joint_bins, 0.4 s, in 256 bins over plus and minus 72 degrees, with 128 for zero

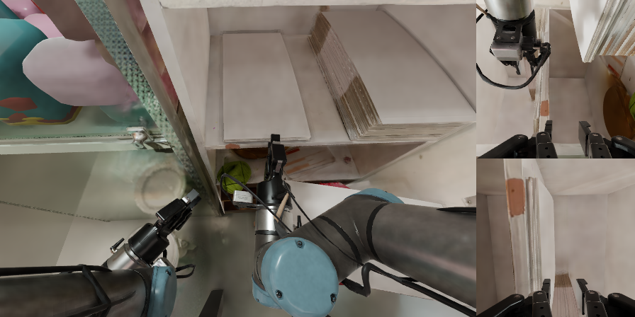R joints 115 -52 121 -68 123 -90, 575 1 46, 99 -15 0, 0 0 100, 33. L joints 92 -43 138 -90 -225 93, 464 214 -39, 74 -67 -6, -5 4 -100, 35. Camera 346 110 410, 46 -4 -89, -5 -100 2

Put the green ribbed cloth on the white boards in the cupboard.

107 114 155 114 112 128 99 106 133 122 152 88 128 232
